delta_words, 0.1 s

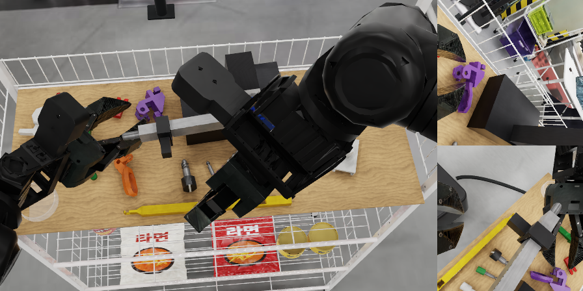R -24 640 209, -42 91 -3, 58 30 75, 11. L -138 717 396, 50 50 71, 73 19 -65, 31. Camera 774, 0 90 43, 100 0 0

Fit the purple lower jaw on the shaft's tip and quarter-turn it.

R right 0 tipaway 0 close 1 L right 3 down 5 away 8 tipaway 0 open 1
